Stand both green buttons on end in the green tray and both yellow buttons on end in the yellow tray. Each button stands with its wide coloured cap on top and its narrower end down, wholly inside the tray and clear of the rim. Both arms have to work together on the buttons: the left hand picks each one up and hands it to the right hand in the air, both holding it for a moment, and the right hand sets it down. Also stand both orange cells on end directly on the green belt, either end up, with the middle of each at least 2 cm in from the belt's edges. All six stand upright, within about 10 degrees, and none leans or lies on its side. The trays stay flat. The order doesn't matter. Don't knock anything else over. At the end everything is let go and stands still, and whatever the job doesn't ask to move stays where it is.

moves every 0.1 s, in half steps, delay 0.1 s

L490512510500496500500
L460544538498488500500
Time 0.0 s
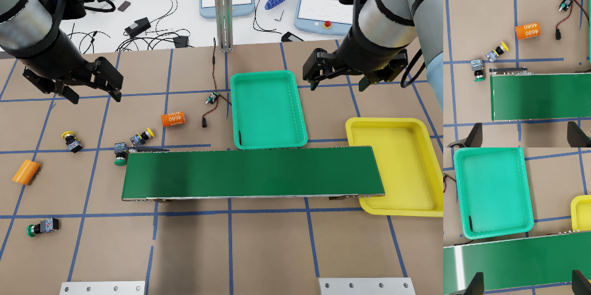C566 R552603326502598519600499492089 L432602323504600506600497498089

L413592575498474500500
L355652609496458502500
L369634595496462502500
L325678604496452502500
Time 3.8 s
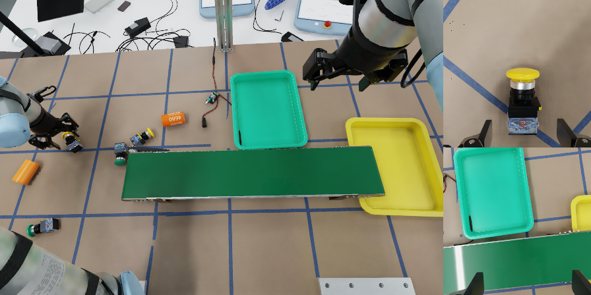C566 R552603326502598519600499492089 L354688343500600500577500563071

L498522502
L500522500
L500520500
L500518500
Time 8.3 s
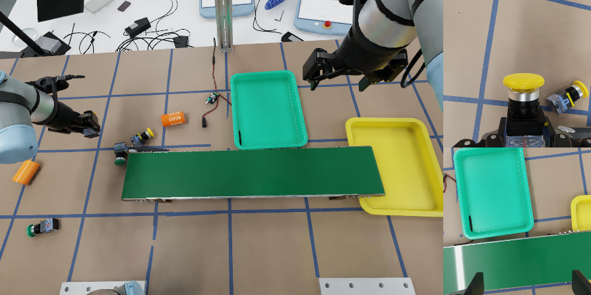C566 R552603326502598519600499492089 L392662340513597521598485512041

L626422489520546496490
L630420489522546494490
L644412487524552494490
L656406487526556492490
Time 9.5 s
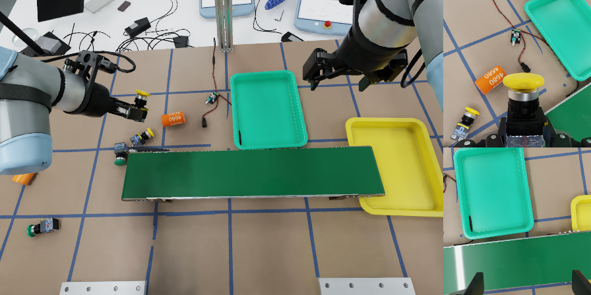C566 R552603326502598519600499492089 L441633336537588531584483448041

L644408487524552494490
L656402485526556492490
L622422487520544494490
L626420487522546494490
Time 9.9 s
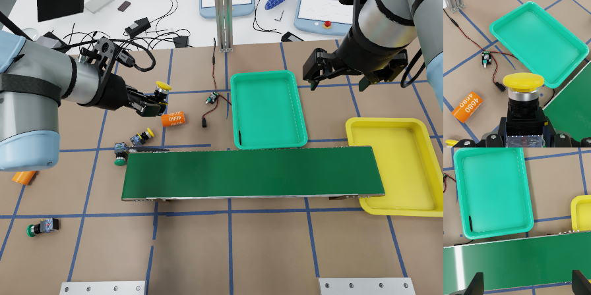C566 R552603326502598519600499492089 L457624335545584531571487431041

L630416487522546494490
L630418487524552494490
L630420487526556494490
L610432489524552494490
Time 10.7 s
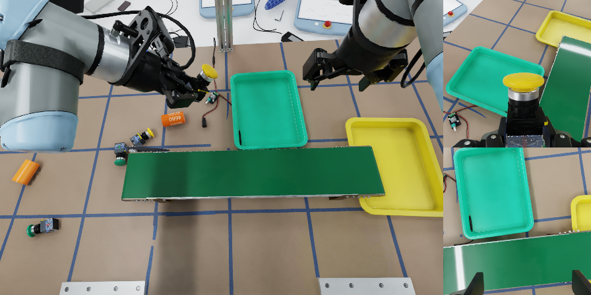C566 R552603326502598519600499492089 L483608332560576524539499408041

L512490498504506498490
L506494498
L504494500
L502496500
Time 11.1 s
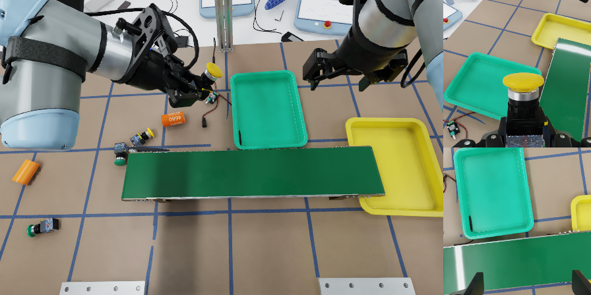C566 R552603326502598519600499492089 L485606332561575523536500407041

hold
R490500502498496502500
R466502506492488510500
R426504513482476524500
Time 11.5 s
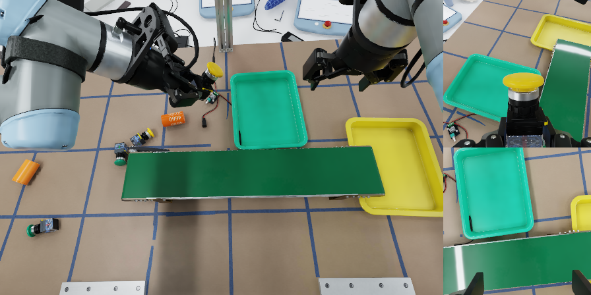C566 R551603326502598519600500492089 L486606332562575523535500406041

R384502517472462538500
R344494523466452554500
R312482526463446568500
R294468530463444578500
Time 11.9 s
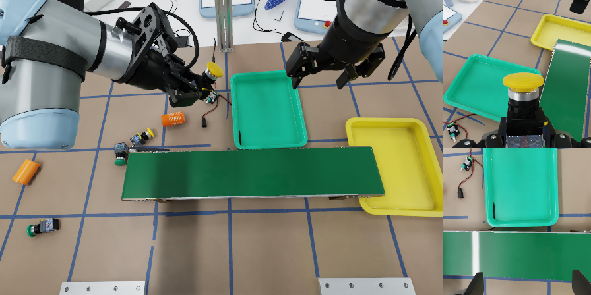C566 R539603328486599508599514505089 L486606332562575523535500406041

R288452534465446584500
R296440540469452586500
R316434544473462582500
R348436543479472572500
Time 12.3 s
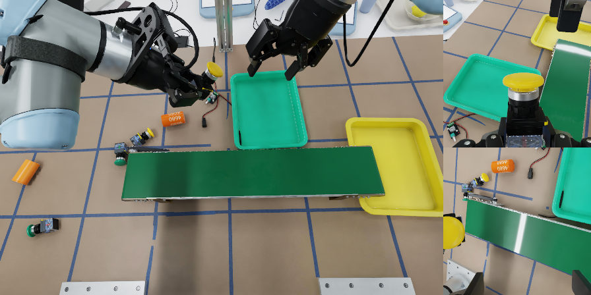C566 R517599331458590489588543521089 L485606332562575523535500406041

R388448537484482554500
R428464525490490536500
R458478516496494520500
R478490508498498510500
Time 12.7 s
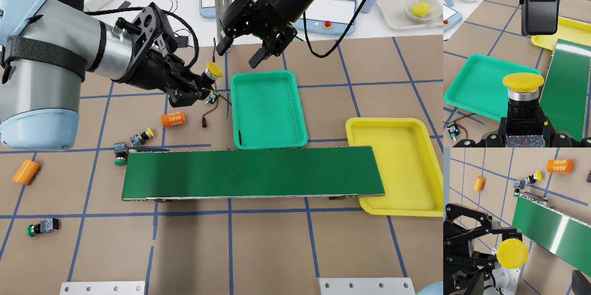C566 R499592336436573476569568525089 L485606332562575524535500406041

R488496504
R494498502
hold
hold
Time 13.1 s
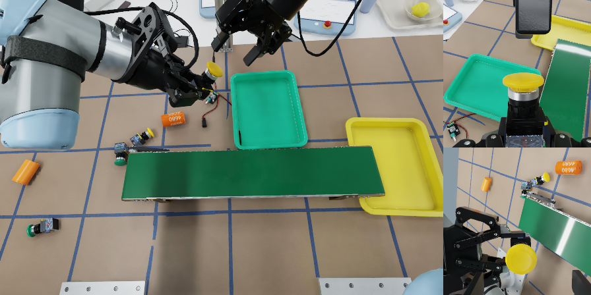C566 R497591336434571475567570525089 L485606332562575524535500406041

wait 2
L518484506
L536468512
L548458516
L554454518
L544462514
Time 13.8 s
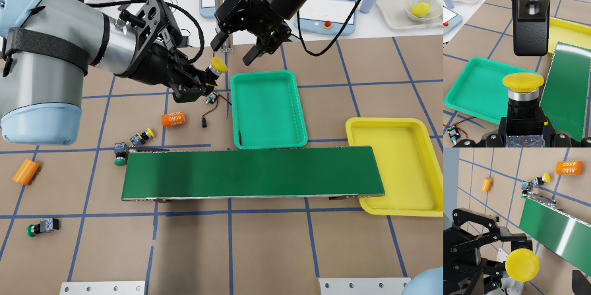C566 R497591337434571475566571525089 L488603333562575524535500406041

L536470510
L522482506
L514490504
L508496502
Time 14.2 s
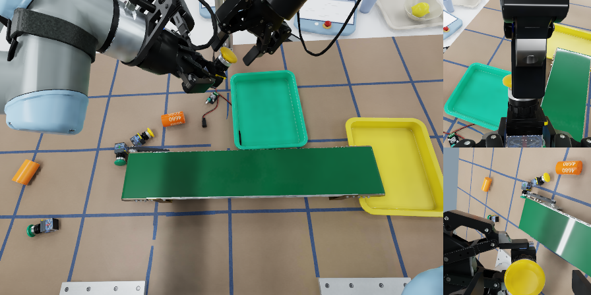C566 R497591337434571475566570525089 L493599334562575524535500406041

L504498502
hold
R500500500500500502460
R500500500500500502460
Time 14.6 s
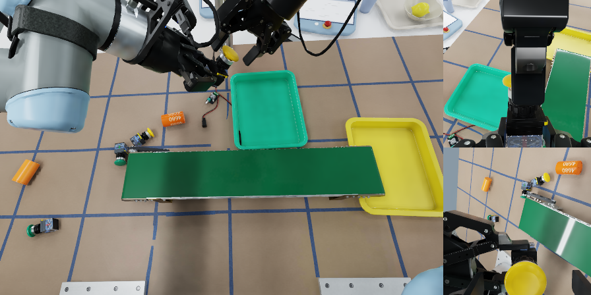C566 R497591337434571475566570525089 L494598335562575524535500406041

R500500500500500502460
hold
R500498500500500500460
R500498500500500500460
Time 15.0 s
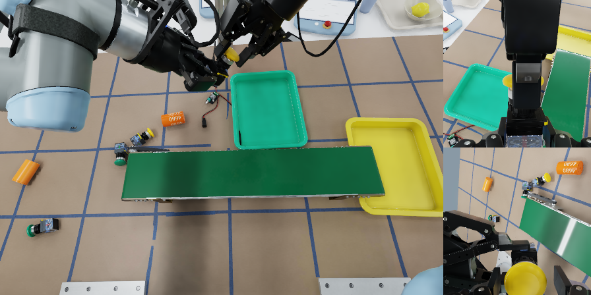C566 R497591337434570475566571525058 L494598335562575523535500406041

R500498500500500500460
R500498500500500500460
R500498500500500500460
R500498500500500498460
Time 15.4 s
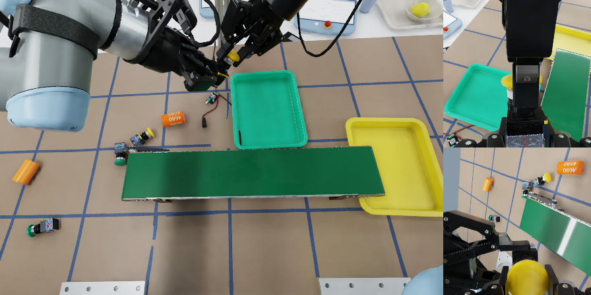C566 R497591337433570475566571525040 L494598335562575523535500406039

R500498500500500500460
hold
L500502500500500502532
L500502500500500502532
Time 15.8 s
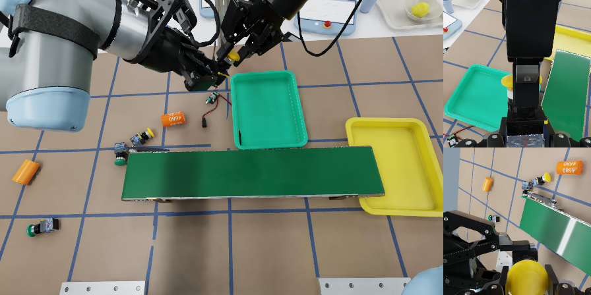C566 R497591337434571475566571525040 L494598335562575524535500406039

L498502500500500502532
L498502500498500502532
L488486494498500500530
L476470490500500500515
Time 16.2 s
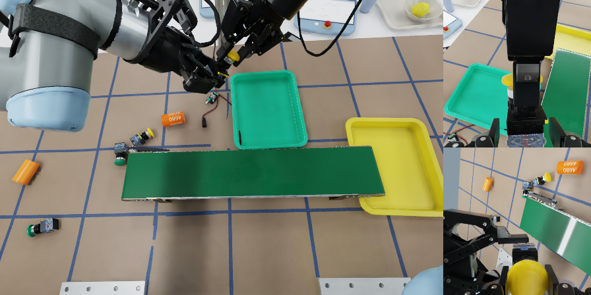C566 R497591336434570475566571524040 L494598335562575524535501406056

L464456486
L456444482
L464454486
L474466490
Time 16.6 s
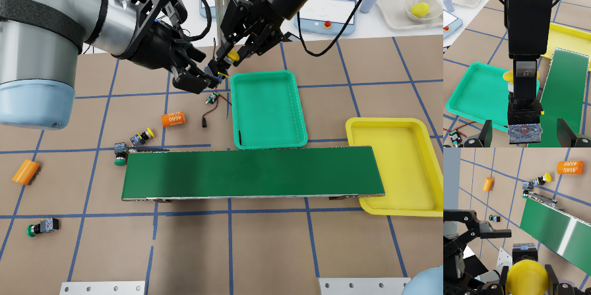C566 R497591337433570475566571524040 L491595334561575523535500406071

L486478494
L492488496
L496492498
L498494500
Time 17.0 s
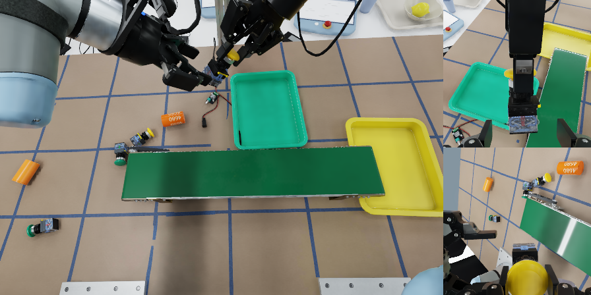C566 R497591337433570475566571525040 L488592332561575523535500406071

L498496500
hold
hold
hold
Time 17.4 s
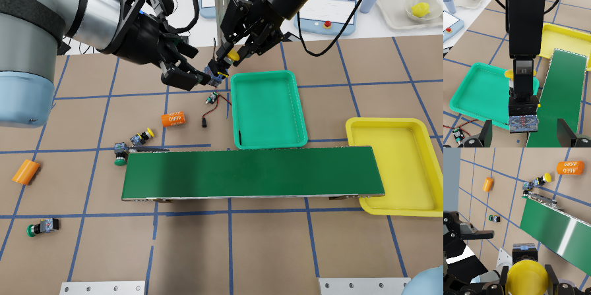C566 R497591337433570475566571525040 L487591332562575524535501406071

R514510506502500498490
R552532522506502492490
R610568543512506486490
R685610560518512478490
R761650570524518468490
R722626554520516472490
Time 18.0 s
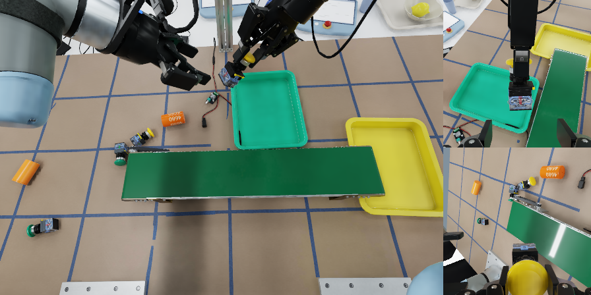C566 R509598341437575479570567526040 L487591332562575524535501406071

R774650544522518464490
R706612526516514474490
R764640512516518464490
R704608504512514472490
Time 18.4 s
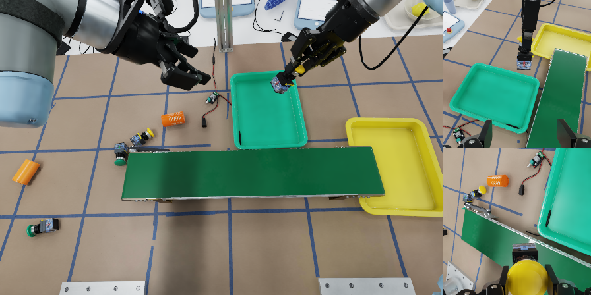C566 R539615347446584490580554526040 L487591332562575524535501406071

R768640482512518462490
R708606480510514470490
R768636450510518462490
R706602454506514470490
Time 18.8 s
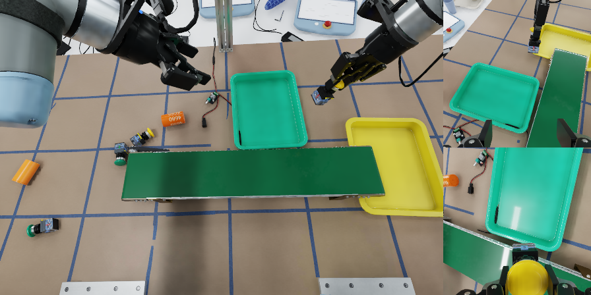C566 R567631347458591498588542522040 L487591332562575524535501406071

R753628420506518460490
R691596432504514470490
R731616396502518462490
R673586414500514472490
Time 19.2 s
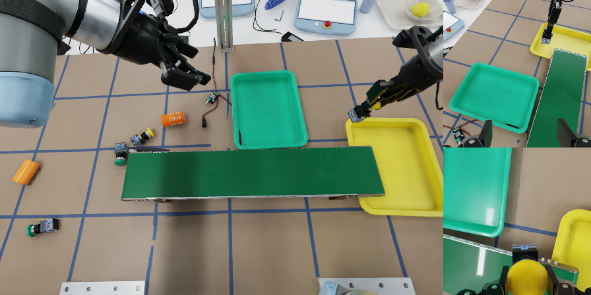C566 R595645339471596503594528517040 L487591332562575524535501406071

R699600380498518464490
R705606356494520462490
R663584379494516468490
R655580369494518470490
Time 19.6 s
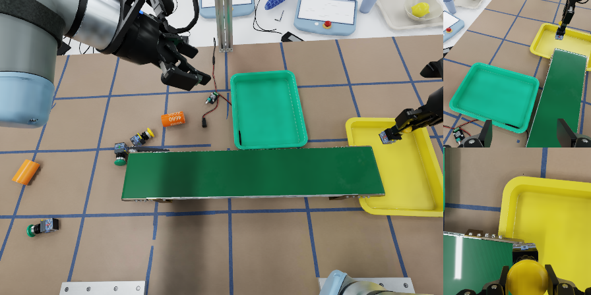C566 R619657326485599503598514510040 L487591332562575524535501406071

R629568377492516474490
R601554395494512478490
R569536423496508484490
R542522454498504490490
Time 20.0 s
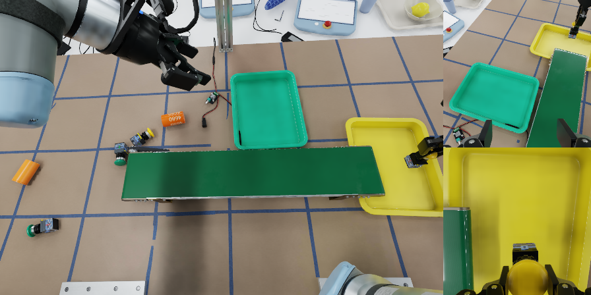C566 R634665313496600501600504504040 L487591332562575524535501406071

R522510476498502494490
R510504488
R504500496
R502498498
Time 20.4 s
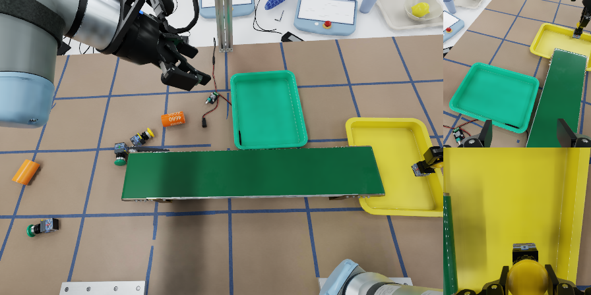C566 R639668308500600500600500502040 L487591332562575524535501406071

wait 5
L488506504500498502500
L454526518502496506500
L400558535506494514500
L332594551510492524500
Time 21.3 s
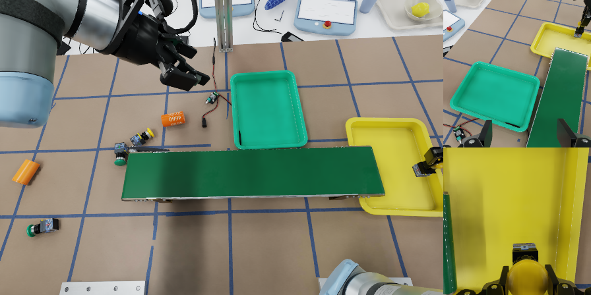C566 R639668307500600500600500502040 L487591333561575524535501406071

L261632558512490534500
L294612546510490530500
L246636534508490536500
L310602520506492528500
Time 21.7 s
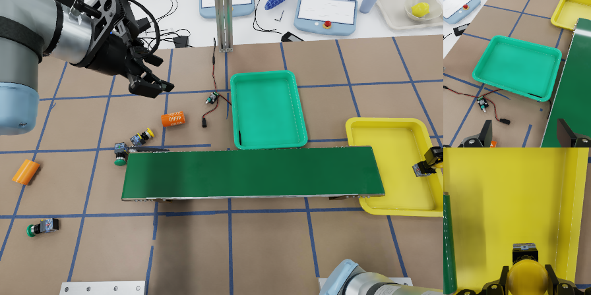C566 R639668307500600500600500502040 L463605340551581529539509408071

L254630502504492536500
L310600496502494528500
L248634470498494536500
L304604472498496528500
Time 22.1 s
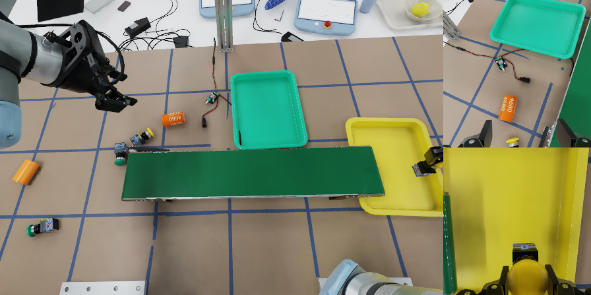C566 R639668307500600500600500502040 L437619341539586533540516410071

L247636438494496536500
L306606446494496528500
L257636404488496534500
L315604420490498526500
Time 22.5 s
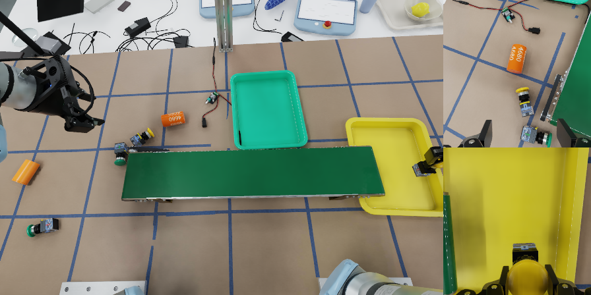C566 R639668307500600500600500502040 L410634336526591532539520410071

L277632374484498530500
L333600397486500524500
L305624352480500526500
L355594381484500520500
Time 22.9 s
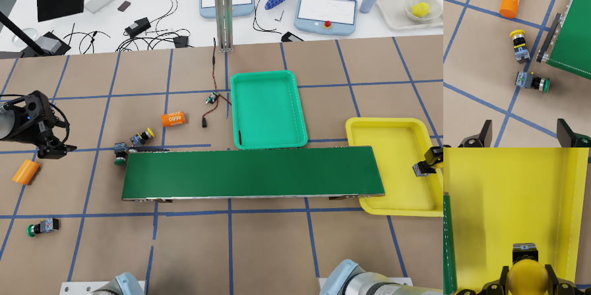C566 R639668307500600500600500502040 L385648324515595527538520409071

L337614339478502522500
L338624303472502520500
L373600335476502516500
L382604313474504514500
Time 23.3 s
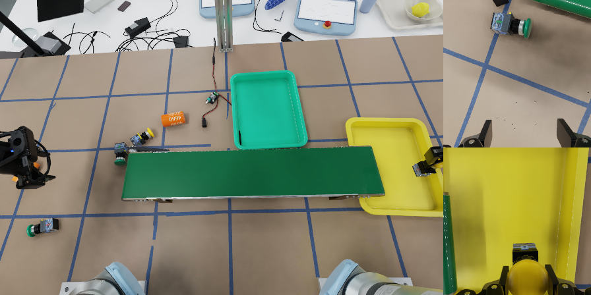C566 R639668307500600500600500502040 L368660309507598520536516408071

L402600309472504512500
L416596309472504508500
L436584325474504506500
L457564364480504504500
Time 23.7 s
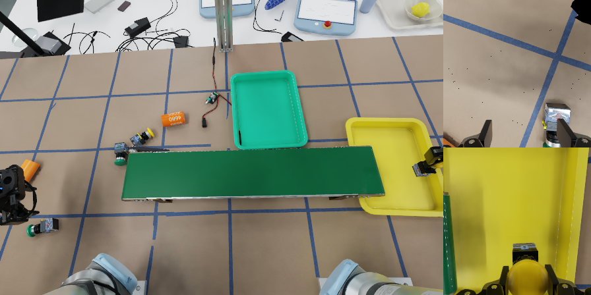C566 R639668307500600500600500502040 L353673286501600509534508406071

L475540410488502502500
L488522446492502500500
L494512472
L498506486
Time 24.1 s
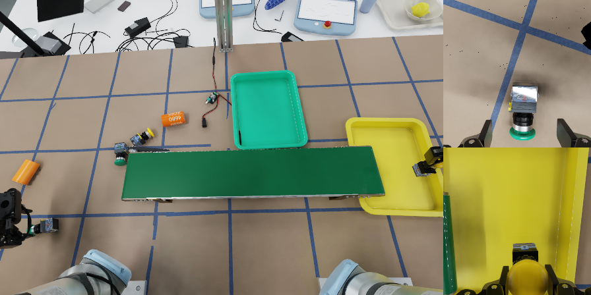C566 R639668307500600500600500502040 L348680271500600501533501405071

L498502494
hold
hold
hold
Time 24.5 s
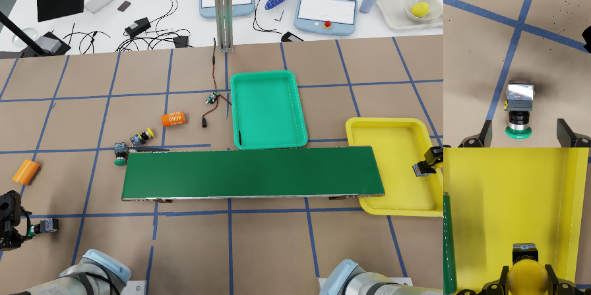C566 R639668307500600500600500502040 L348680269500600500532500405071

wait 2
R500508500 L504506502
R500514500 L506514504502502500500
R500522500 L510520506
R500526500 L514526508502504500500
R500528500 L516528510
R500528500 L516528510500506500500
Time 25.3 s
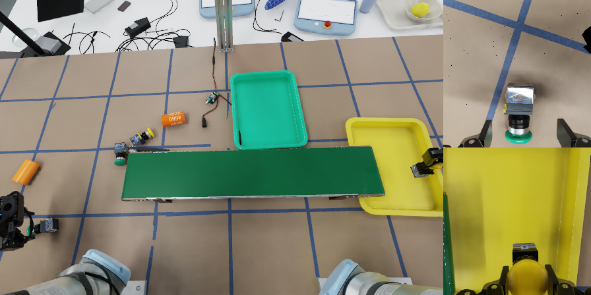C566 R639670307500600500600500502040 L349683270500600500532500405071

R500528500 L516528510
R500526500 L514526508
R500526500 L510526506
R500526500 L508526504
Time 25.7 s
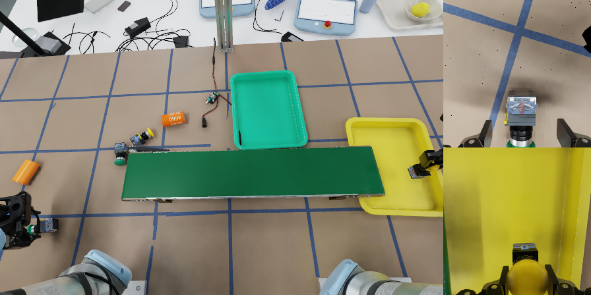C566 R639673307500600500600500502040 L351686271501600500530500404071

R500526500 L504526502
R500524502 L504524502
R500522502 L502524502
R500520502 L502522502
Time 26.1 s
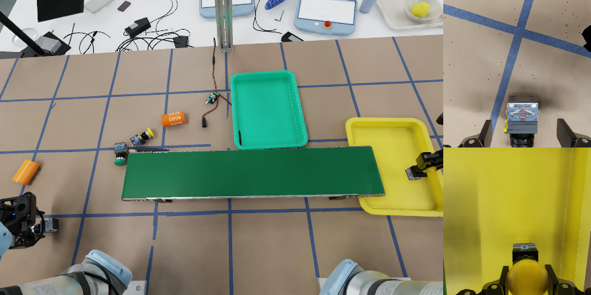C566 R639676307500600500600500502040 L351689271501600500529500404071

R500518500 L502520500
R500516500 L502518500
R500516500 L502516500
R500514500 L500514500
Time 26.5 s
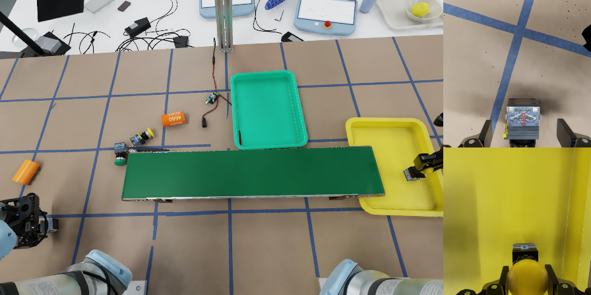C566 R639679307500600500600500502040 L351691271501600500529500404071

R500512500 L500512500
R500512500 L500510500
R500510500 L500510500
R500510500 L500510500
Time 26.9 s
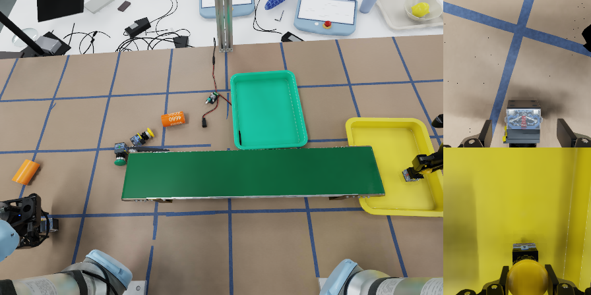C566 R639680307500600500600500502040 L351693271501600500529500404071

R500508500 L500510500
R500508502 L500508500
R500508502 L500508500
R500508502 L500508500
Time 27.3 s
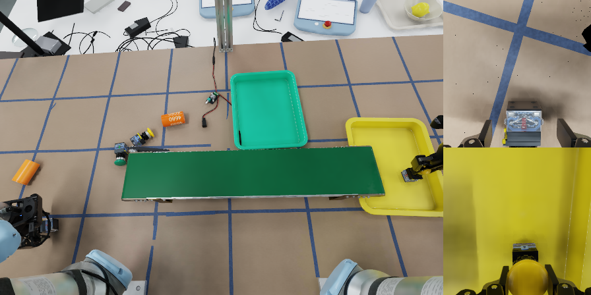C566 R639681307500600500600500502040 L351694271501600500529500404071

R500508500 L502508500
R500508500 L502508500
R500508500 L502508500
R500508500 L500508502
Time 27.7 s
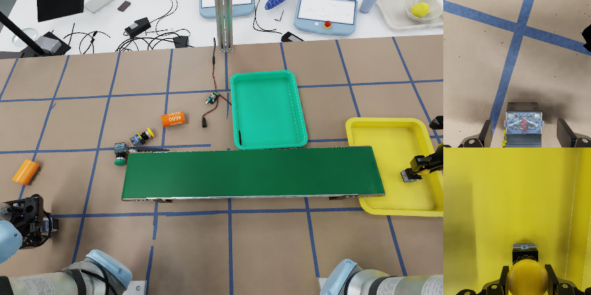C566 R639682307500600500600500502040 L351695271501600500529500404071

R500506500 L500506502
R500504500 L500504502
hold
hold
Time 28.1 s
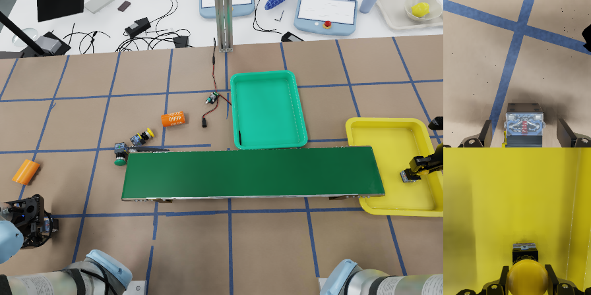C566 R639683307500600500600500502040 L351696271501600500529500404071

hold
hold
R500500500500500500531 L500500500500502500460
R500500500500500500531 L500500500500502500460
R500500500500500500531 L500500500500502500460
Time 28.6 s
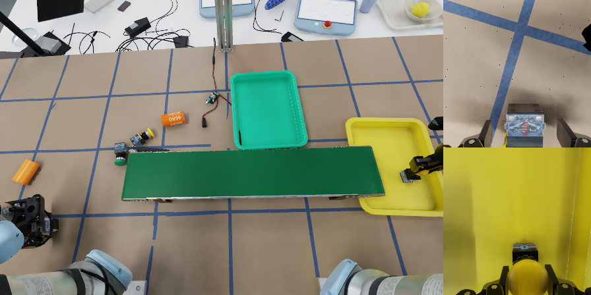C566 R639683307500600500600500502040 L351696271500600500529500404071

R500500500500500500531
R500500500500500500523 L500500500500500500460
R500500500500500500508 L500500500500500500460
R496478502 L504478500500500500461
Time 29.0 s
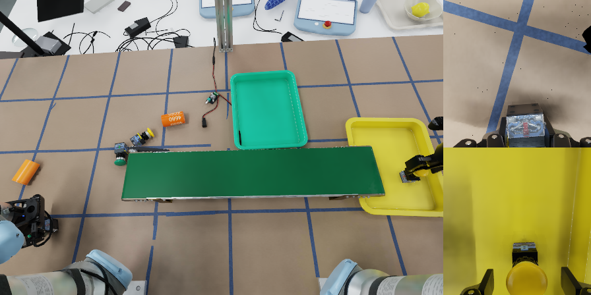C566 R639683307500600500600500502071 L351696271500600500528500404040

R492458502 L508458502500500500461
R480436504502502504500 L518436508498492500461
R472420506502502504500 L526422514494484502490
R454414508502504510500 L540416520488468502490
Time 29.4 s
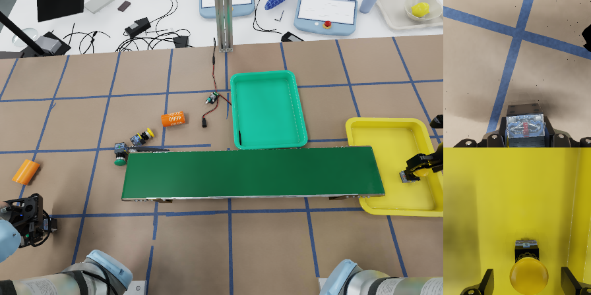C566 R638681307500600499600500502071 L352693271501600500528500404039

R440410511504506514500 L554412526484456502490
R422408513504508516500 L570412533480448502490
R408408517504508518500 L584410539478442502490
R390408519504508520500 L598410545476440502490
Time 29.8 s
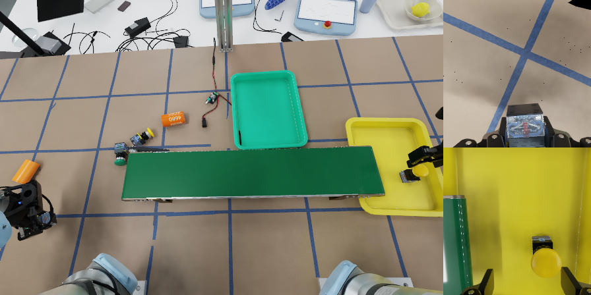C566 R631670308494600501600506499071 L359682274501600493544494410039

R378408519504508520500 L610410551476438502490
R370406521504508520500 L618408555476438502490
R366406521504508520500 L625408557476436502490
R362406521504510520500 L629408559476436502490
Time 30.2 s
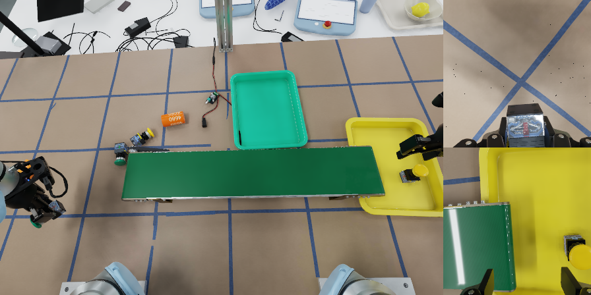C566 R617659310486599503599514496071 L371672280504599484565486425039

R362406521504510520500 L631410559474436502490
R360406521504510520500 L633410559474436500490
R360406521504508520500 L633410559474438500490
R360406521504508520500 L633410559474438500490
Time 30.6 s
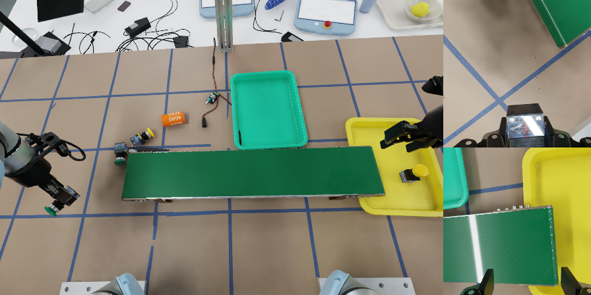C566 R603649313479598504597521493071 L385663286508597476580480444039

R360406521504508520500 L633410561474438502490
R360406521504508520500 L635410561474436502490
R360406521504508520500 L635412561476436502490
R360408521504508522500 L635412561476436502490
